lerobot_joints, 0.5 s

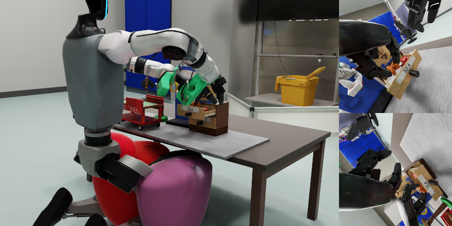R joints -55 -87 83 0 -49 -9 -33, 324 -248 166, 60 -30 -74, 31 94 -13, 30, tips 3 66 133, 1 105 126, -42 41 60. L joints -70 10 -75 39 36 -4 -2, 364 -88 139, 38 7 -92, -18 98 1, 25, tips 5 -69 129, 1 -103 125, -42 -40 59. Camera -521 -933 352, 66 72 -20, 74 -67 0
{"right_j1.pos": -55.1, "right_j2.pos": -86.9, "right_j3.pos": 82.5, "right_j4.pos": -0.3, "right_j5.pos": -49.5, "right_j6.pos": -9.2, "right_j7.pos": -33.3, "right_grip.pos": 32, "right_thumb_x.pos": 3.4, "right_thumb_y.pos": 66.1, "right_thumb_z.pos": 132.9, "right_index_x.pos": 1.2, "right_index_y.pos": 105.4, "right_index_z.pos": 125.8, "right_middle_x.pos": -42.2, "right_middle_y.pos": 41.3, "right_middle_z.pos": 59.7, "left_j1.pos": -70.3, "left_j2.pos": 10.2, "left_j3.pos": -74.8, "left_j4.pos": 38.9, "left_j5.pos": 36.1, "left_j6.pos": -4.1, "left_j7.pos": -1.6, "left_grip.pos": 27, "left_thumb_x.pos": 4.6, "left_thumb_y.pos": -69.5, "left_thumb_z.pos": 129.2, "left_index_x.pos": 0.7, "left_index_y.pos": -103.3, "left_index_z.pos": 125.3, "left_middle_x.pos": -42.3, "left_middle_y.pos": -40.4, "left_middle_z.pos": 59.0}

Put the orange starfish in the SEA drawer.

{"right_j1.pos": -55.1, "right_j2.pos": -86.9, "right_j3.pos": 82.5, "right_j4.pos": -0.3, "right_j5.pos": -49.5, "right_j6.pos": -9.2, "right_j7.pos": -33.3, "right_grip.pos": 39, "right_thumb_x.pos": 3.4, "right_thumb_y.pos": 66.1, "right_thumb_z.pos": 132.9, "right_index_x.pos": 1.3, "right_index_y.pos": 105.3, "right_index_z.pos": 125.7, "right_middle_x.pos": -42.2, "right_middle_y.pos": 41.3, "right_middle_z.pos": 59.7, "left_j1.pos": -70.5, "left_j2.pos": 9.7, "left_j3.pos": -75.6, "left_j4.pos": 39.2, "left_j5.pos": 36.6, "left_j6.pos": -4.5, "left_j7.pos": -1.6, "left_grip.pos": 0, "left_thumb_x.pos": 4.6, "left_thumb_y.pos": -69.5, "left_thumb_z.pos": 129.2, "left_index_x.pos": 0.6, "left_index_y.pos": -103.5, "left_index_z.pos": 125.4, "left_middle_x.pos": -42.3, "left_middle_y.pos": -40.4, "left_middle_z.pos": 59.0}
